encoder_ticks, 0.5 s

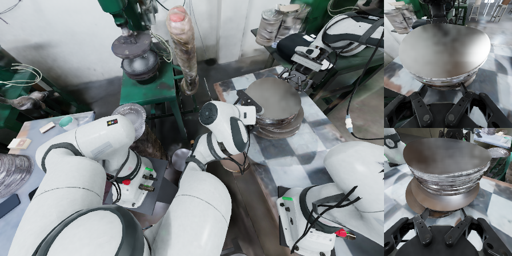R joints -55 73 70 -90 -35 89 -122, 526 -297 60, -54 41 -74, 58 81 2, 90. L joints 36 -67 -109 -137 -131 150 66, 327 -125 82, 50 -47 -73, -70 -71 -2, 90. Camera -99 -9 708, 46 19 -87, 21 -97 -10
1420,2883,2846,1019,1649,3063,657,90,2454,1285,813,486,560,3754,2795,90

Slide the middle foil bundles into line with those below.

1403,2875,2850,980,1643,3091,679,90,2474,1281,817,506,573,3748,2787,90
